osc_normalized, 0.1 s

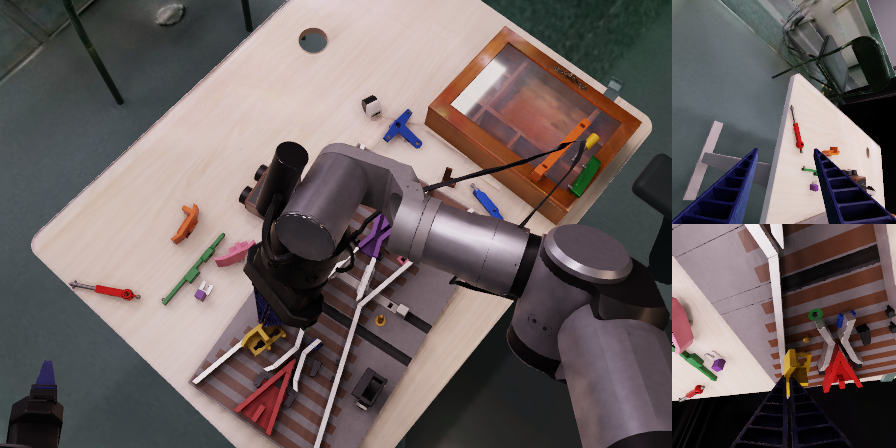R 392 -71 67, -6 34 -94, -98 -18 0, 5. L 443 210 115, 81 -14 -57, 40 -57 71, 56. Camera 169 -56 1024, 29 -16 -94, -48 -88 0

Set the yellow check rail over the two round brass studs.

[-0.005, -0.013, -0.006, 0.000, 0.000, 0.000, 1.00, 0.000, 0.000, 0.000, 0.000, 0.000, 0.000, -0.08]
